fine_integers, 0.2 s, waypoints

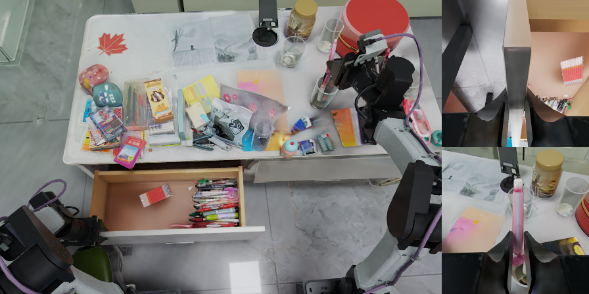R 575 -283 667, 93 34 -15, 34 -94 -5, 13. L 200 395 395, 1 0 -100, 100 -3 1, 17. Camera 56 51 1362, 39 -2 -92, -6 -100 0
57512,-28347,66723,-21811,-3355,-18568,1298,19951,39506,39479,22462,21813,121,1688

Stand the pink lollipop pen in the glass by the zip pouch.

58639,-29524,66458,-21227,-3357,-19568,0,19381,39462,39471,22479,21871,-164,0
